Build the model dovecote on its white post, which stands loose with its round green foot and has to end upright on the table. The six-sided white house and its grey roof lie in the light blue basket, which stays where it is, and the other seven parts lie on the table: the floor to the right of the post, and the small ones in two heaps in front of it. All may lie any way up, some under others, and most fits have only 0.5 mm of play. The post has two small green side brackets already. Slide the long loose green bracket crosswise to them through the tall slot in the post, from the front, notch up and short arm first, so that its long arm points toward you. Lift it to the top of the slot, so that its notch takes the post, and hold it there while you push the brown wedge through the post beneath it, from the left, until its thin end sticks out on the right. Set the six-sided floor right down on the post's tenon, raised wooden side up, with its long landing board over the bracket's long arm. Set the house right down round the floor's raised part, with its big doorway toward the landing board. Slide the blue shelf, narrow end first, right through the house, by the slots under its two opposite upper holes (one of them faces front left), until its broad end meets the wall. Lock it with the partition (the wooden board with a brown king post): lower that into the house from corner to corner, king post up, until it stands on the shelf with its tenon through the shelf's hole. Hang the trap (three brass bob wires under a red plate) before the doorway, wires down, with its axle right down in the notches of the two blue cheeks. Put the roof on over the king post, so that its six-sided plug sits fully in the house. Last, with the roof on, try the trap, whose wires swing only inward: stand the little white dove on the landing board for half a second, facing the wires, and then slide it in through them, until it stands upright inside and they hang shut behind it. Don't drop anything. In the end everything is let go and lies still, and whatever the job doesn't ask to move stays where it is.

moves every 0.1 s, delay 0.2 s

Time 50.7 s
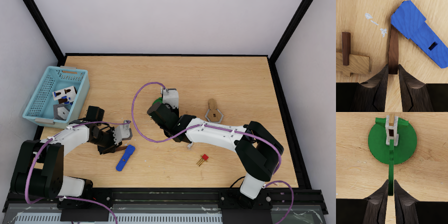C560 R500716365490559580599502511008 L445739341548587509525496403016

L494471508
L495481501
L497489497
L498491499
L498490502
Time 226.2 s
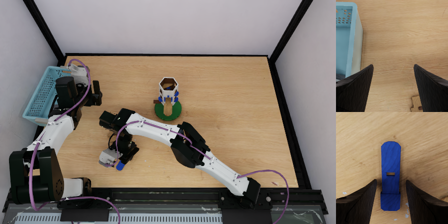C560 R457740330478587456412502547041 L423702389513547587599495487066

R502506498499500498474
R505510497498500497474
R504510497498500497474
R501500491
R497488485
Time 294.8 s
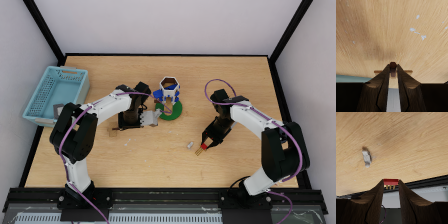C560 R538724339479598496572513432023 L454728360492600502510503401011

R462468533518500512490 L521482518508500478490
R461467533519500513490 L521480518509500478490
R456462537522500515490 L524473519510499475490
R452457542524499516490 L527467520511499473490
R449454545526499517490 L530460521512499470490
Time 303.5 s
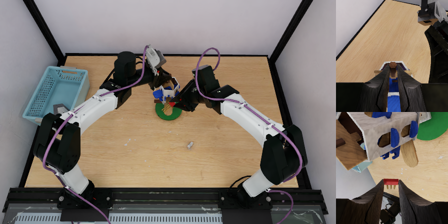C560 R506695371449570550559571461023 L504676391588518543543507410011

hold
L500500501498500499490
L500500501
L500500501498501499490
hold
L500499501498501499490
L500498501
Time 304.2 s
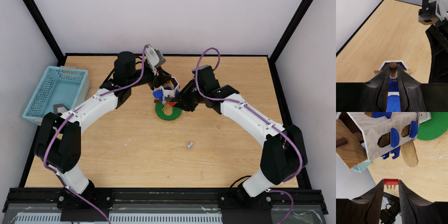C560 R506695371449570550559571461023 L504677392589518543543505410011

L501497501
L501496501
L501496501
L501495501
L501495501
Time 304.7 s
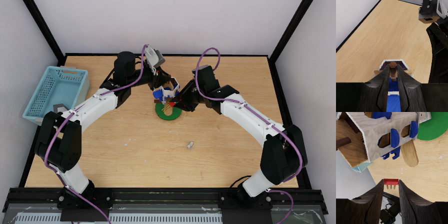C560 R506695371449570550559571461023 L504678392589519542542503409011

L500497500
hold
hold
hold
L500502500
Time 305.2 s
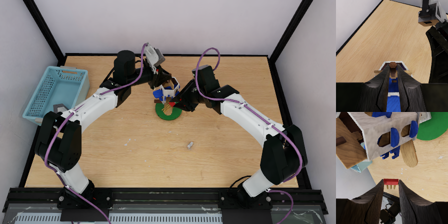C560 R506695371449570550559571461023 L504676392589518542542503409011

L499504500
L499505500
L499506500499500500490
L499507500
L499508501498499500490
L499508501
L499508501
L499507500
L499507500
L499507500
L499507500
L499507500
L499507500
L499506500
L500505501
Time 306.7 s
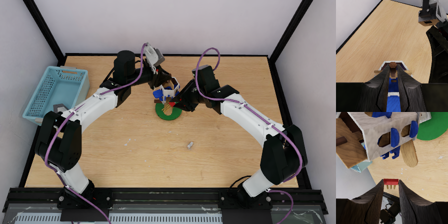C560 R506695371449570550559571461023 L504677392589518542542502409011

L500502501
hold
hold
hold
hold
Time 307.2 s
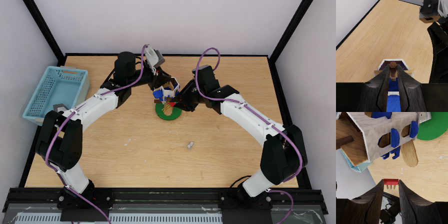C560 R506695371449570550559571461023 L504679392589518542542501409011

L500501500
L500504500
L500506500
L500508500
L501508500
L501508501
L501508501
L501507501
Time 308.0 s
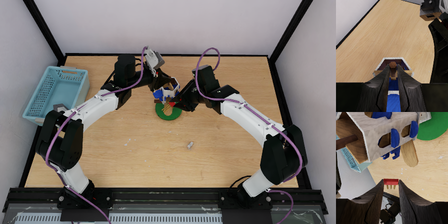C560 R506695371449570550559571461023 L504681392589518542542502409011

L501506500
L501505500
L501504500
L501505501
L501505500
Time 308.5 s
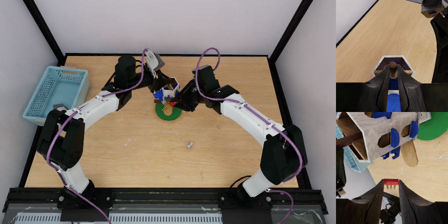C560 R506695371449570550559571461023 L504682392589518542542502409011

L501504500
L501503500
hold
hold
hold
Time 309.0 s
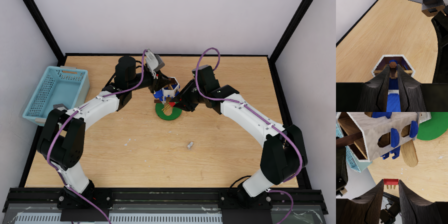C560 R506695371449570550559571461023 L504684392589518542542502409011

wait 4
L500500500
L500502500
L500503500
L500504500
L500505500
L500506500
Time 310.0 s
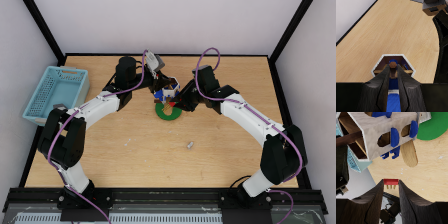C560 R506695371449570550559571461023 L504684392589518542542502409011

L500505500
L500506500
L499505500
L500505500
L500506500
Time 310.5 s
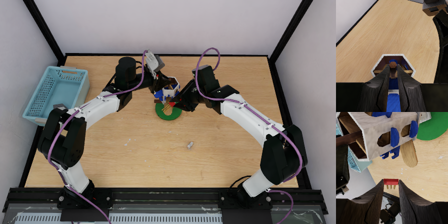C560 R506695371449570550559571461023 L504684393589518542543502410011

L499505500
L500505500
L500505500
L499505500
L499505500
L499505500
L499505500
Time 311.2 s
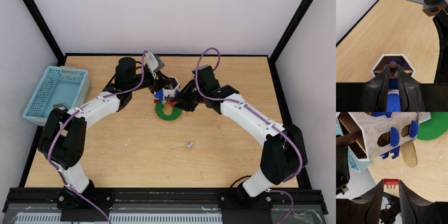C560 R506695371449570550559571461023 L504684393589517542543502410011

L499505500
L499505500
L499504500498500500491
L499504500
L499504500
L499504501497500500491
L499503501497500500491
L499503500497500500491
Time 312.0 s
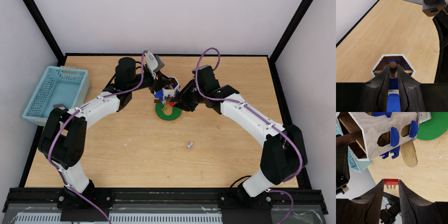C560 R506695371449570550559571461023 L504684393589516542542502409011

hold
hold
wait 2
L499499500498500500514
L499499500498500500514
L499499500498500500513
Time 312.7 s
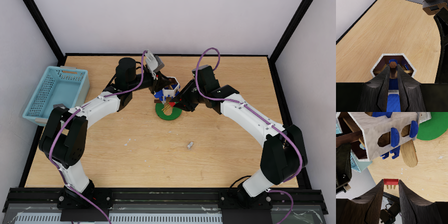C560 R506695371449570550559571461023 L504685393590517541542500409011

L500492501
L501489501503500498500
L501489501503500498500
L501489501
R497497496506500494490 L497486499
R494493492511501488490 L493483497
R494492490516501482490 L484477493
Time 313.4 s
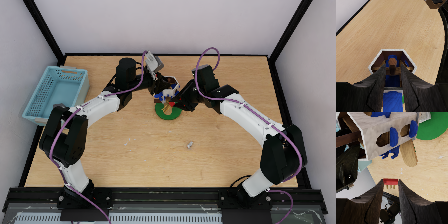C560 R506695371449570550559570461023 L504688393589520541542498409023

R497490491519502479490 L477471488
R505491498519504479490 L474471474505499500514
R510495504518505479490 L475477460506499502514
R512497506516506481490 L480487453506499504510
R512497507516505481490 L476500463506498504514
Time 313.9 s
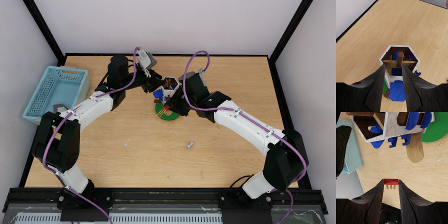C560 R500693366459569560572565474023 L496682391587519545546498411032

R510496506516505482490 L471513475505497503513
R509496507516505482490 L466524482503497502510
R509496508516505483490 L473533493503497500512
R509496509517505483490 L485532501506499497511
R508497510517505483490 L498531504508501495508
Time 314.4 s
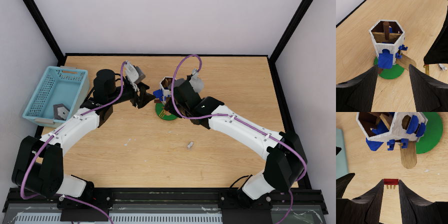C560 R501694366472565571583553483023 L485686379584524549551498414051

R508499510513504486490 L504519504508503495500
R508501510514505484490 L508520506507503495500
R508503510515505482490 L512513507508503495500
R508505509514505483490 L512510506508503495500
R505507508515504481490 L512515503506503495500
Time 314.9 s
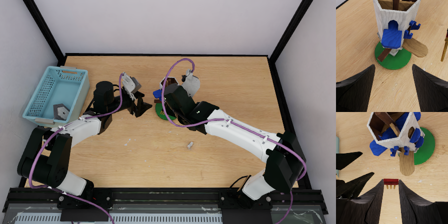C560 R501692367481556581590543491023 L481701380583523551553496416060

R507505510515505481490 L510511502506502495500
R507504510515506482490 L511506502507502496500
R506502509516505480490 L509501499506502497500
R506500509518506478490 L508495497506502497500
R505499510520506476490 L508493496506502498500
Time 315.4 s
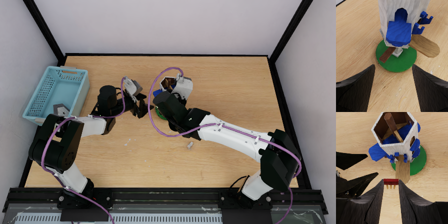C560 R500692368490545589596528496023 L483709383583520552554495416060

R504497510522506475490 L508495495505502498500
R506498511518506479490 L507497494504502499500
R508498513515507484490 L507498494503503499500
R509497514511507489490 L506498495503502499500
R509499512509506491490 L504497498
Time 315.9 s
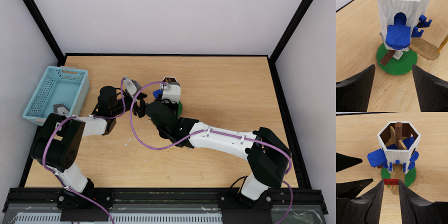C560 R498693370498528596600506501023 L484708383584517552553497415060

R508503511507506492490 L502498499
R507505507505505493490
R508506506503505494490
R509507503502505495490 L499502500
R509507503501505496490 L499502500
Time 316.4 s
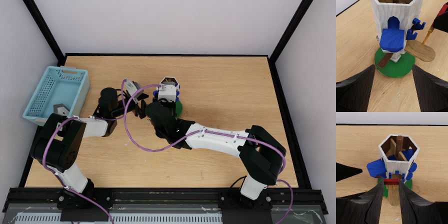C560 R498691374501519598600499500023 L485706382585515551552499415060

R509508502500505496490 L499502500
R508509502500504496490 L499502500
R507509502500504497490 L499502500
R506507501500503498490
R504503501
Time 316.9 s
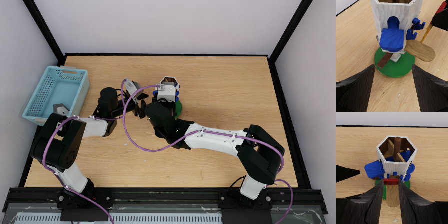C560 R499692374503517598600497498023 L485706382585515551552499415060

R502499501
R501498501
R500498501
hold
hold
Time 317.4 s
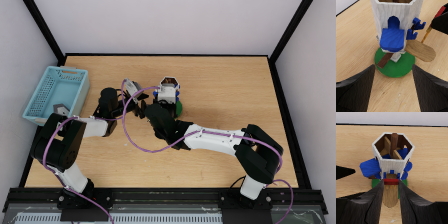C560 R500693374506517598600495495023 L485707382585515551552499415060

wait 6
R500500502
R500501503502500501490
R500501505503500501490
R500503505504500501490
R501507505503500499490
R501510505503500498490
R501509505503500498490
R501509505503500499490
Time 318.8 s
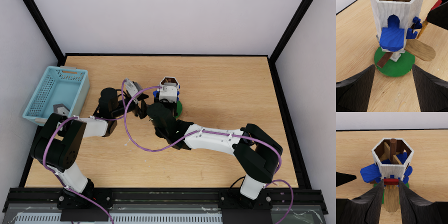C560 R500693376506513599600499494023 L485707382584515551552499415060

R501507504503500499490
R501507503
R501507502502500498490
R501507502
R502508502502500498490
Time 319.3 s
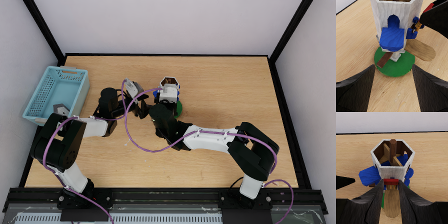C560 R500694378506510599600500494023 L485707382584515551552499415060

R502508502
R502508501
R501507500
R501506500
R502507499
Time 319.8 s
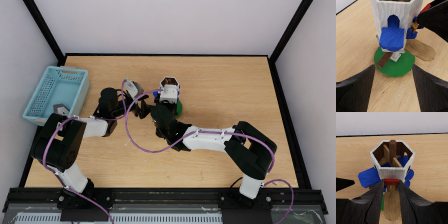C560 R500694379506507600600500494023 L485707382584515551552499415060

R502507499
R501505499
R500502500
hold
hold
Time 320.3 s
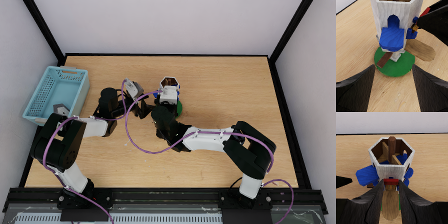C560 R501696379506508600600498494023 L485707382584515551552499415060

hold
R499500500
R500501500501500501490
R500502501
R500503501502500501490
R500503501
R500503501503500500490
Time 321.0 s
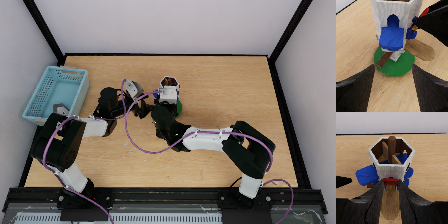C560 R501696379506507600600499494023 L485707382584515551552499415060

hold
hold
R501498500
R501497500
hold
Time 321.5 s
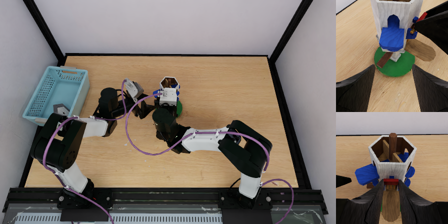C560 R501698379506505600600499494023 L485707382584515551552499415060

hold
hold
R501501500
R500502500
R500503500499500500490
R500503500
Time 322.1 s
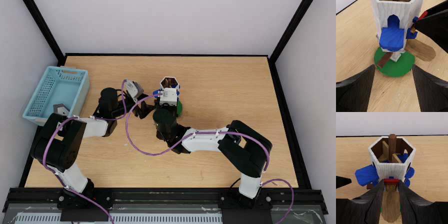C560 R501698379506504600600499494023 L485707382584515551552499415060

R500503500
R500503500
R500503500
R500503500
R500503500
R500503500
R500503500
R500502500
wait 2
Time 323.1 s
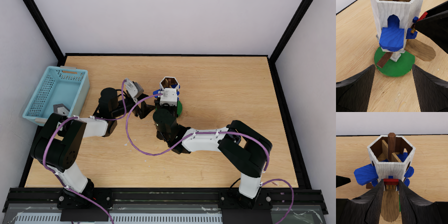C560 R501698379506505600600498494023 L485707382584515551552499415060

hold
hold
hold
R499500500
hold
hold
R498501500500500501490
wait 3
